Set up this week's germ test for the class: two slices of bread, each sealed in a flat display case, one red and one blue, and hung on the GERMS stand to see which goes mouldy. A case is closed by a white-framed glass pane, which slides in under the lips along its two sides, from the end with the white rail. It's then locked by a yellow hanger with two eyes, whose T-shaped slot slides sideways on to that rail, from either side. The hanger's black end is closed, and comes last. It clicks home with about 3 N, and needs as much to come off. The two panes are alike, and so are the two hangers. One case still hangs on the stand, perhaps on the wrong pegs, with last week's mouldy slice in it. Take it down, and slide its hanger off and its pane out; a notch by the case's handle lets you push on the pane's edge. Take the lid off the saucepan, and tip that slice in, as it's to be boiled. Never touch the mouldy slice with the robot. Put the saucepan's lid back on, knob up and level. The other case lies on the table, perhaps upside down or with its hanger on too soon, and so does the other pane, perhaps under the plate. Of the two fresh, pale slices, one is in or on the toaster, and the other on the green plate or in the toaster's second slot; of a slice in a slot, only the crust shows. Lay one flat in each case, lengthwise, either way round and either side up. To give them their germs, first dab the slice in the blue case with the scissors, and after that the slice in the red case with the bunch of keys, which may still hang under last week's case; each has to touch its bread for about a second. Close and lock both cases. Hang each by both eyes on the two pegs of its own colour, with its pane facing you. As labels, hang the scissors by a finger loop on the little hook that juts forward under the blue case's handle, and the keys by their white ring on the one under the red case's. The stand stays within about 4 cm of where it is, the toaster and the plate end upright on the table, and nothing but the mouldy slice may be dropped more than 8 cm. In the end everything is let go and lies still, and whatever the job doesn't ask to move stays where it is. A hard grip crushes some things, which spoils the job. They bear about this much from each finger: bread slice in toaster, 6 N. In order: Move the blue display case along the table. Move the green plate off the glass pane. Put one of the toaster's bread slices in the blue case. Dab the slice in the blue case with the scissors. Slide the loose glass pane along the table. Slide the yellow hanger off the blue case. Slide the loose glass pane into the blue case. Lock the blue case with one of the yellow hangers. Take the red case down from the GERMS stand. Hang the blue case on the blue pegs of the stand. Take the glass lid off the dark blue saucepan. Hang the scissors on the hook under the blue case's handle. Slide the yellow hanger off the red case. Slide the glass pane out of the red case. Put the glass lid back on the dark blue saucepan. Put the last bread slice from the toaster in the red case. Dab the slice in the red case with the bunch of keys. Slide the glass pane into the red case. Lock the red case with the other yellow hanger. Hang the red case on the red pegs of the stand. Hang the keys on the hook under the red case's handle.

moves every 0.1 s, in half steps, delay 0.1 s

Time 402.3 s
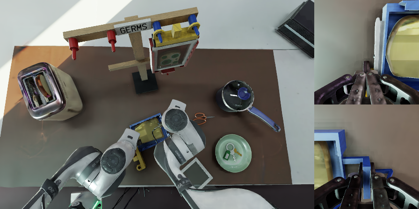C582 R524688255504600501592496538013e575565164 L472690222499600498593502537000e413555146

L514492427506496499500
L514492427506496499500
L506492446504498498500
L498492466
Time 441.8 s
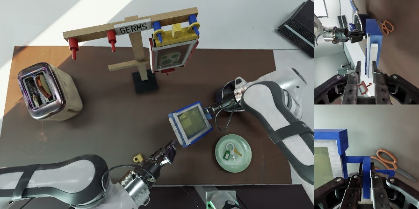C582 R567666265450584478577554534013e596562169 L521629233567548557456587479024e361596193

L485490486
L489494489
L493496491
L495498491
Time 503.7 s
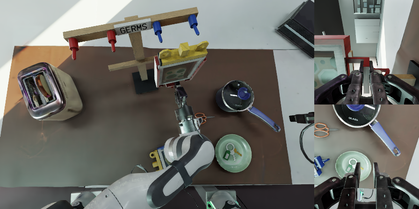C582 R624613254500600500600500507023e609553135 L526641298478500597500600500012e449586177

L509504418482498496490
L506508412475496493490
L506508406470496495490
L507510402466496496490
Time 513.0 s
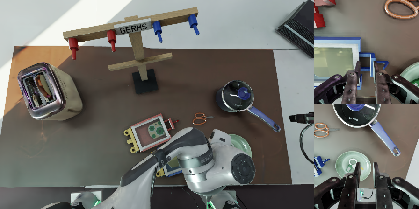C582 R624613254500600500600500507023e609553135 L556672222501600498595500531027e446584177

L519504494
L514506498
L512508499
L512508501506500503500
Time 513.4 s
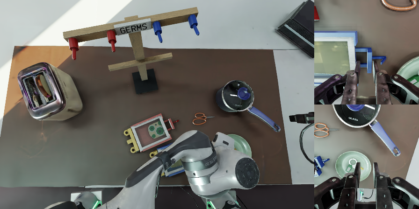C582 R624613254500600500600500507023e609553135 L559673219501600497595500531027e448585177

L514508502506502503500
L512504501506500503500
L510502505
L505498509
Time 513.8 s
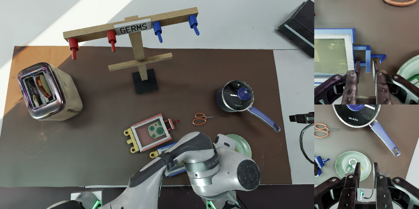C582 R624613254500600500600500507023e609553135 L561675218501600497595500530027e449586177

L503496512
L501496512
L501496512
L501498508
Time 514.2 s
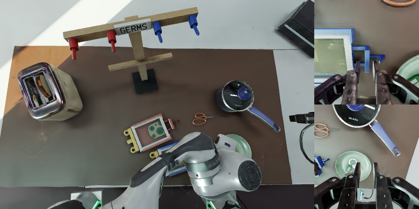C582 R624613254500600500600500507023e609553135 L561675218500600498595500530027e450587177

hold
hold
hold
hold
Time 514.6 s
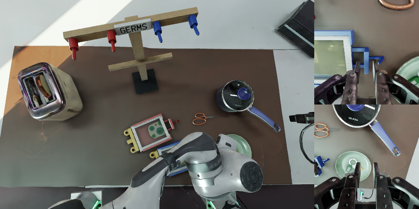C582 R624613254500600500600500507023e609553135 L561674219500600500595501531027e450587177

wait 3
L500518500
L502536500
L502536500
L504540500
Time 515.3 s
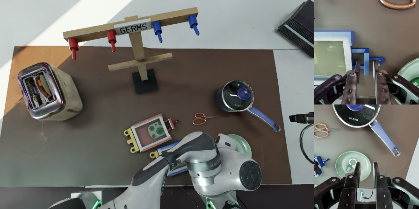C582 R624613254500600500600500507023e609553135 L561677219498600499595502531027e451588177

L506536501
L506532503
L506530503
L504528502
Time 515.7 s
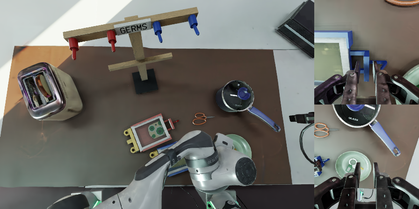C582 R624613254500600500600500507023e609553135 L561682219498600499595502531027e452590178

L502526502
L502524502
L500524502
L500524502
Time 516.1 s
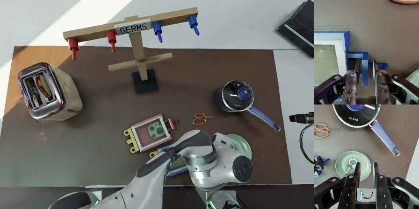C582 R624613254500600500600500507023e609553135 L562685219498600498595502530027e452592179

L498522500
L498518500
L498512500
L498508502
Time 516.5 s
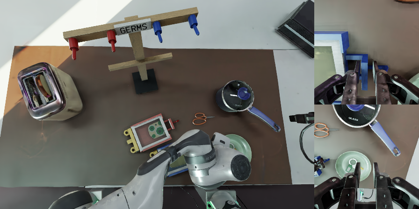C582 R624613254500600500600500507023e609553135 L562687219498600498595502531027e453593180

L498506502
L498506502
L498506502
L496504500
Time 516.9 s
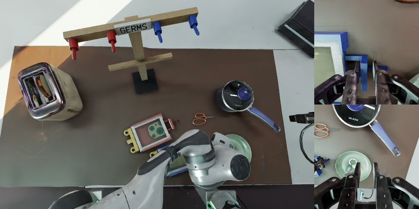C582 R624613254500600500600500507023e609553135 L562688219499600499595501531027e453593180

L494502499
L492496499
L492496499
L492496497
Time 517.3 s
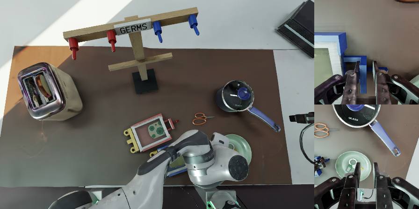C582 R624613254500600500600500507023e609553135 L562689219500600500595500530027e453592179

L494496499
L496496500
L498496500
hold
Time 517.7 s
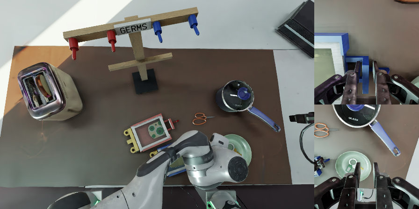C582 R624613254500600500600500507023e609553135 L561688219499600500595500530027e452592179

hold
hold
L502500498498500498473
L502500498498500498473
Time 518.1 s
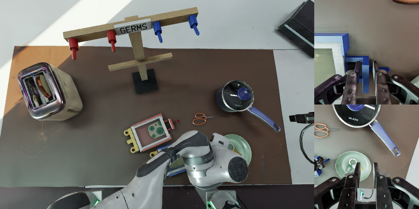C582 R624613254500600500600500507023e609553135 L561688219499600500595500530027e452591179

L502500498498500498474
L500500498498500498488
L500500498498500498488
L500500498498500498488
hold
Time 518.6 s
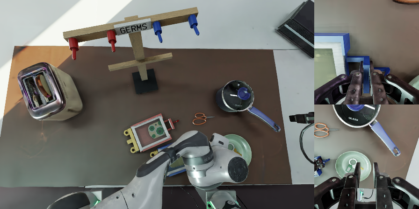C582 R624613254500600500600500507023e609553135 L561688219500600501595500530012e452591179

hold
hold
hold
L500478498498502504490
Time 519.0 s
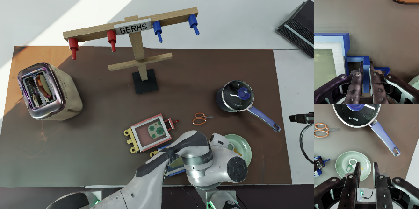C582 R624613254500600500600500507023e609553135 L561688219500600500595499531012e452591179

L498456498497502506490
L498432498497502508490
L498412498497502510490
L494404495497514512490
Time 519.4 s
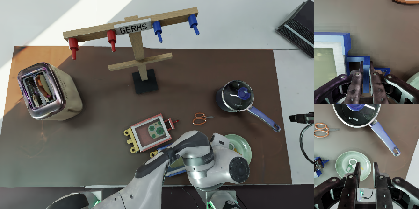C582 R624613254500600500600500507023e609553135 L561685219499600499595501531012e452590178

L491404491498524516490
L488418485500538516490
L486434480500546516490
L484448480502552516490
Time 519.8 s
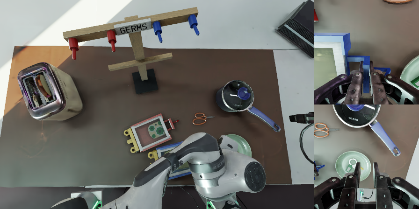C582 R624613254500600500600500507023e609553135 L559674217494600498598506520012e452588177

L479454486504554519490
L475454493506554519490
L474452499508554519490
L473448509510554521490
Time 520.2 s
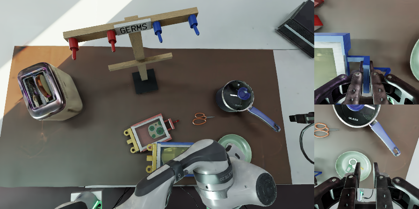C582 R624613254500600500600500507023e609553135 L557670211488599499599512494012e452587175

L472448517514554522490
L471448529516554524490
L472448537517552524490
L471446549519552524490
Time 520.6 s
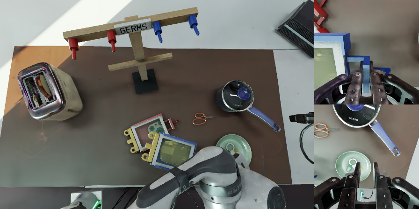C582 R624613254500600500600500507023e609553135 L554666211481598506593520468012e452586173

L470446557521550524490
L469446567523548527490
L468446573525548529490
L467444577527548529490
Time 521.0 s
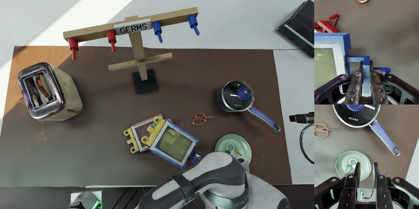C582 R624613254500600500600500507023e609553135 L550663217475595518579531448012e452585172

L467444579529546529490
L465442583533544530490
L460442586537544530490
L458440590541542531490
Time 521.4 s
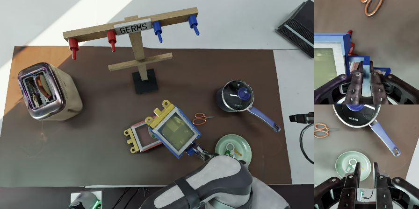C582 R624613254500600500600500507023e609553135 L547660226471590532562544435012e452584171

L460440594545540529490
L459438598547538529490
L461438600551536528490
L461436602553534528490
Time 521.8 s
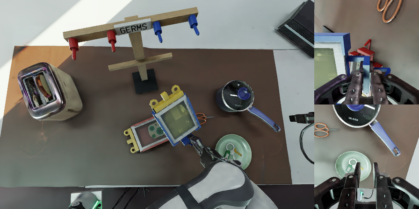C582 R624613254500600500600500507023e609553135 L542657238468579552543561433012e450581170

L463436603554532526490
L464434605554530526490
L466430605555530526490
L477436578542522519490
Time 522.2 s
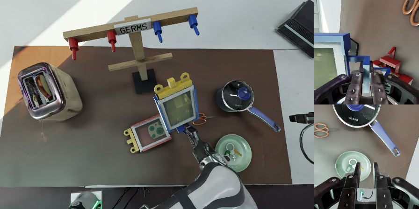C582 R624613254500600500600500507023e609553135 L536654253470559574524580445012e447578169

L482436576540518516490
L485432583545518515490
L489432581543516513490
L489434585545514511490
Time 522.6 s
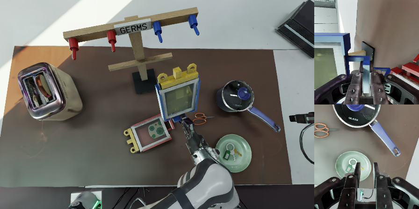C582 R624613254500600500600500507023e609553135 L532652264472545584513589456012e445577170

L490434589545512509490
L494434594547512509490
L497436598547510509490
L502442595544510507490
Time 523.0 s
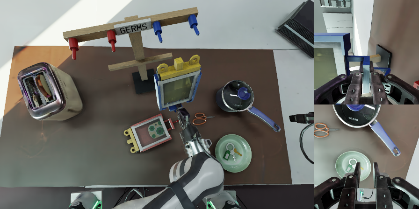C582 R624613254500600500600500507023e609553135 L527649275473531591507595469012e445578171

L509448587540508506490
L516452576536508504490
L524452557530506503490
L529450549528506501490
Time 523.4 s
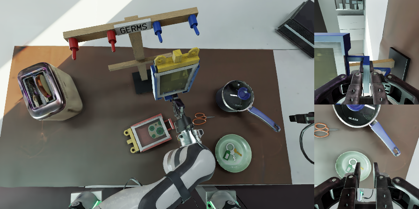C582 R624613254500600500600500507023e609553135 L522647286474518595503598482012e445580174

L533448546528506501490
L533446546528506501490
L531448544526506501490
L532450540524504501490
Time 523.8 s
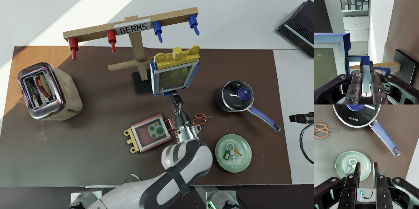C582 R624613254500600500600500507023e609553135 L522647290475513596501599487012e446581175

L534450538524504501490
L534450538524504501490
L534450538524506501490
L535452530522504500490
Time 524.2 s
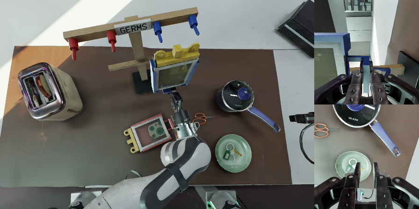C582 R624613254500600500600500507023e609553135 L521646294475509596500600490012e446583176

L536454524520504500490
L536452520520504500490
L536452518520504500490
L536452516518504500490
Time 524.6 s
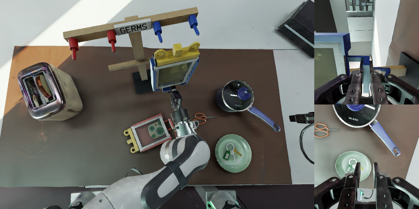C582 R624613254500600500600500507023e609553135 L521646295476508597500600492012e446583177

L536452516518504500490
L531456513516502500490
L523466509512500499490
L515478506508500499490
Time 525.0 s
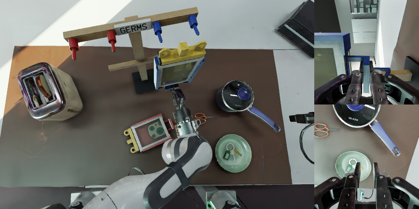C582 R624613254500600500600500507023e609553135 L524642297477503597499600497012e447585177

L506488503
L500496502
L494498501
L494500499
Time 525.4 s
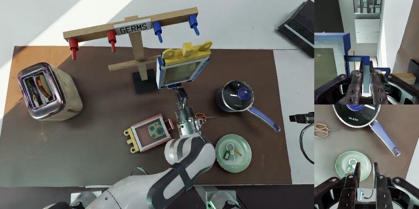C582 R624613254500600500600500507023e609553135 L526640297477500597500600500012e449586177

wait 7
L495500506
L491500513502502500490
L488500519
L487502523
L489504523
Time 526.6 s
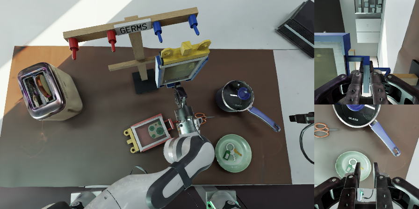C582 R624613254500600500600500507023e609553135 L525640299477499597499600501012e449586178

L492506521502502500490
L496506522
L496506522
L500508518
